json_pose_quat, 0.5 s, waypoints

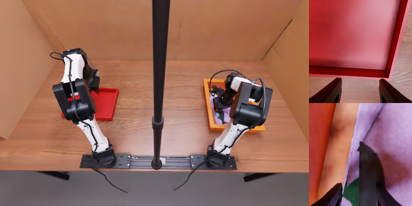R 300 -344 49, 4 2 -100, 29 -96 -1, 35. L 324 362 163, 0 -1 -100, 0 -100 1, 39. Camera -190 30 845, 55 0 -84, 1 -100 0
{"right": {"position": [0.300, -0.344, 0.049], "rotation": [0.008, -0.989, -0.145, -0.022], "gripper": 0.035}, "left": {"position": [0.324, 0.362, 0.163], "rotation": [0.003, 1.000, 0.002, -0.001], "gripper": 0.039}}

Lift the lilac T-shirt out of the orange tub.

{"right": {"position": [0.302, -0.347, 0.051], "rotation": [0.005, -0.989, -0.145, -0.031], "gripper": 0.000}, "left": {"gripper": 0.038}}
